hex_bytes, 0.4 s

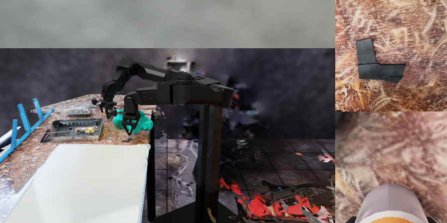R -366 680 1788, -15 98 -13, -64 0 77, 48. L -185 654 1511, -2 100 0, 17 0 98, 75. Base. Camera 709, 0 34 94, 100 0 0

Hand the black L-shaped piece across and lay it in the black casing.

80080080080080080092C8927B68737F57DC7E9402800800800
